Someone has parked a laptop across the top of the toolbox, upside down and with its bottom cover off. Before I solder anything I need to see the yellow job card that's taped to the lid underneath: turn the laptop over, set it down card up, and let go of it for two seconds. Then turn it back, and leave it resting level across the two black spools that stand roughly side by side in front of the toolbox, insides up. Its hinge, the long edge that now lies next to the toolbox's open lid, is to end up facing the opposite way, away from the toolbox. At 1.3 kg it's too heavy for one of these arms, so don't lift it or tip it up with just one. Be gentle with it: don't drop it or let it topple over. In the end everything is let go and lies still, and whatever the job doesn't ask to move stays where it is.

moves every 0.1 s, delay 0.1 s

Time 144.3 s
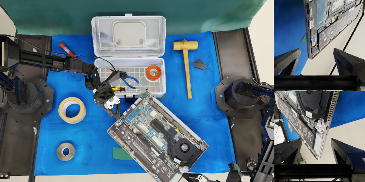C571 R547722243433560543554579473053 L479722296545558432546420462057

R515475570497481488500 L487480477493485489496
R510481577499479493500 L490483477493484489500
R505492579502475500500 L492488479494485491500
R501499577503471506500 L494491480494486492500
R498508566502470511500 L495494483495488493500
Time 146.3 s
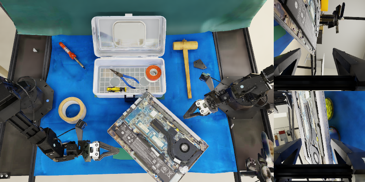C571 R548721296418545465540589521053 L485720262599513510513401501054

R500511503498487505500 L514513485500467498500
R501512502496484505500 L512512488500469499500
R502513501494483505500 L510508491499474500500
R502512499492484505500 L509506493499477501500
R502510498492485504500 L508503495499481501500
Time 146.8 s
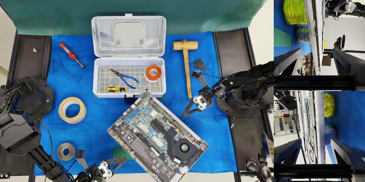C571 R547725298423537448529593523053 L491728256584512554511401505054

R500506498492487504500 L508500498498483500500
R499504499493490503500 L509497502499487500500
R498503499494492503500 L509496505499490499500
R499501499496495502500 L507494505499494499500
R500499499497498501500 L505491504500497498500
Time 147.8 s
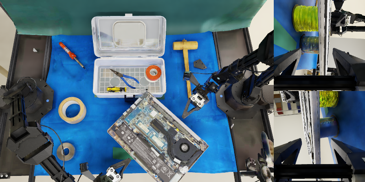C571 R547728297432527431521596518053 L494731256569514571512401509054

L502492500
L501494501
L501495500
L500495499
L500496500
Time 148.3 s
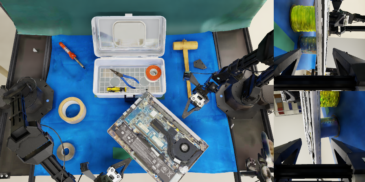C571 R547728297432527431520596517053 L494730256569513571511401508054

L500497500
hold
hold
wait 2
R494503495 L506501505
R489505490 L512503511
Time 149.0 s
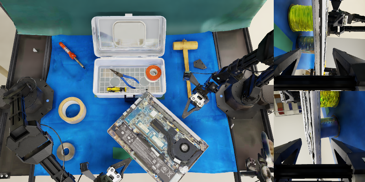C571 R547728297432526431520596517053 L494729256569513571510401509054

R483506482 L518505518
R481507478 L521505521
R483505481501498500492 L517504518500499500487
R486504486501499500492 L513503513499499500487
R491501492500499501484 L506503506500500500483
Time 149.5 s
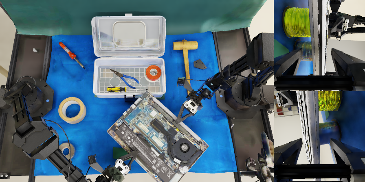C571 R541731291432527432521596517050 L501730263569514571511401509048

R495500494500499501488 L502503502500501500489
R498499496500499501486 L500503500500501500486
R499499496500499501491 L500502500500500500490
R499499496500499500486 L500501500500500500486
R500501496501499499490 L500502501500500500490
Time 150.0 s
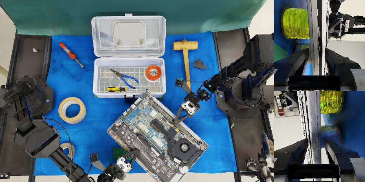C571 R538731290431526432520597517027 L503730265569513571510401509023

R500502497501499499475 L500504500500500501480
R501504496501499498479 L500505500500500501483
R501502497501499498482 L500499500500500501486
R501500497501499498482 L500492500500500501486
R501492497501499498482 L500483500500500501486
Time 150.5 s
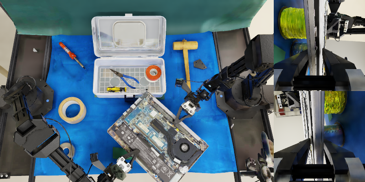C571 R538730290431525432519597517020 L503729265569513572509401509015

R500485497 L500473500
R500473497503499503490 L500459500504500504490
R500463497505499507490 L500449500507500507490
R500455497510499515490 L500439500514500512490
R499450497514499521490 L501433500519500515490
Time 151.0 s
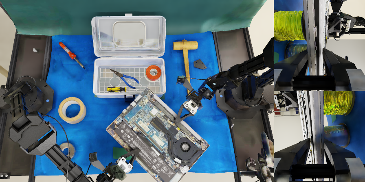C571 R538722290430528434515596525021 L503721265568515572519402502016

R499446497516498526490 L502428499523501516490
R499443499516497530490 L503425500525501515490
R497442500515495532490 L504425500526501514490
R496441501515494534490 L504425500526502513490
R495443503515493534482 L504429501526502513490
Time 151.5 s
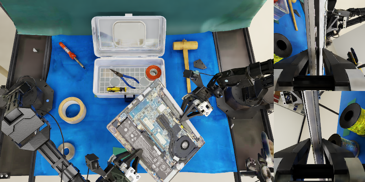C571 R539706289426519435481586547019 L504701264566509575547418468015

R494445505515493533484 L505430502525502512490
R493448506517493532485 L506433502525501513490
R494449506519494531485 L507438502526500514490
R494454505521496531490 L507446503526499515490
R494459505522497530490 L507451504526497515490
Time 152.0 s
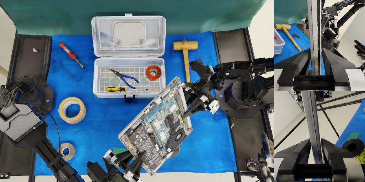C571 R538690290430507429441552562016 L506682262568500574567458439015

R495466504521497530490 L508460502525497515490
R496472504521496529490 L509468502526496515490
R495481504521496528490 L509480500526496516490
R494488503521495528490 L509486499526496517490
R494497502521495528490 L509496499526496518490
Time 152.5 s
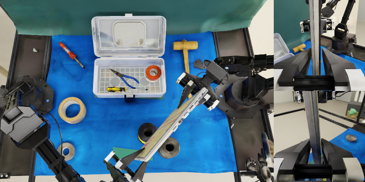C571 R536682293433504426426491566016 L509674260568495573573516434015

R494502501520494527490 L509501498526496517490
R494509500520492526490 L509508498525498518490
R494513500520491525490 L509511498524499519490
R495519499520489523490 L508517498522500520490
R495524499521488521490 L507524498520500521490
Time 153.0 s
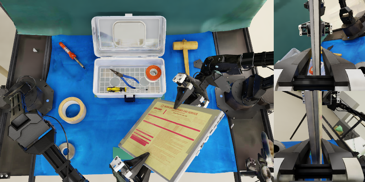C571 R534690294440506420435439545016 L512682257569494572558565450015

R496528499522488520490 L507528498518501522490
R496530499523488519490 L506531498517501523490
R498533497522490517490 L504532498515501522490
R500536495522491515490 L503532498514501520490
R502536494519493513485 L502530498512501518490
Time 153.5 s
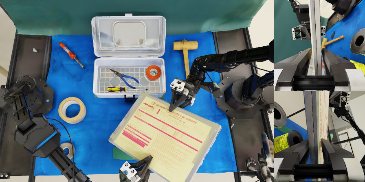C571 R532705295448518417456410508017 L514701256571505570524592470015

R502535493517494513484 L502530497511501517490
R503533492514496512483 L502527498510500515490
R504530492511497511482 L502524498509500513490
R505526492507498507490 L502518497507500509490
R505523492504498505490 L502514498505500506490
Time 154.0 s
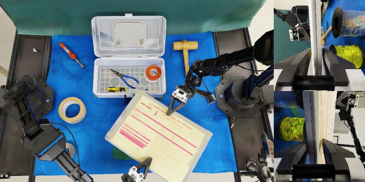C571 R531718296446527420478404482020 L514716256569512571497599486015

R504520492 L502510498
R505518492 L502507497
R506514491498498497490 L502503497
R506511491498498497490 L502502498498500497490
R506508491498498497490 L502500499498500497490
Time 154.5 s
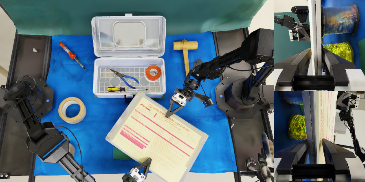C571 R531728296445528421485404477021 L514726256568514572489599491015

R506506492497498497490 L502501498498500497490
R506504492498498497490 L502503498
R505503492498498497490 L502504499
R505502492498498498490 L501505498
R505503492498498498490 L501507498
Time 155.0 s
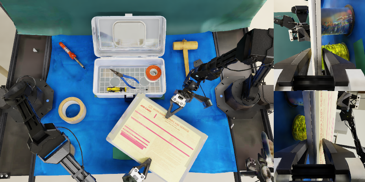C571 R531730296445528422484404477021 L514729256568514572490599490015

R505502492498498498490 L500506498
R505503492498498498490 L501505499
R505503492499498498490 L501505499
R505503492499498497490 L501504499
R505502492499498497490 L501505499
